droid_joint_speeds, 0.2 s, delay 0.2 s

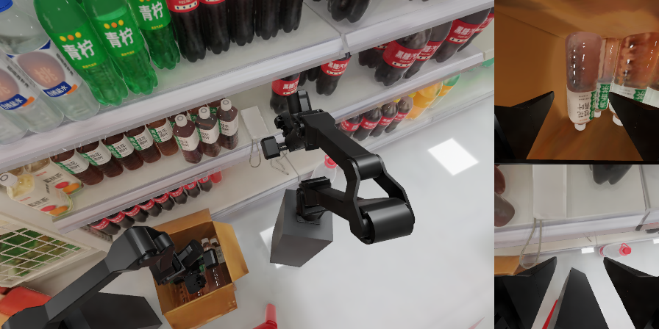R joints -70 56 26 -36 -2 -5, 210 -391 431, 41 -6 -91, -14 -99 0, 74. L joints -7 171 61 45 8 107, 55 4 71, -5 -43 -90, 9 90 -43, 86. Camera -142 -92 1083, 46 -21 -86, -42 -91 -1

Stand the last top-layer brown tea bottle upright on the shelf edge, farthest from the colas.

[0.00, 0.00, 0.00, 0.00, 0.00, 0.00, 0.14, -0.11, 0.43, 0.50, 0.00, -0.06, -0.18, 0.00]
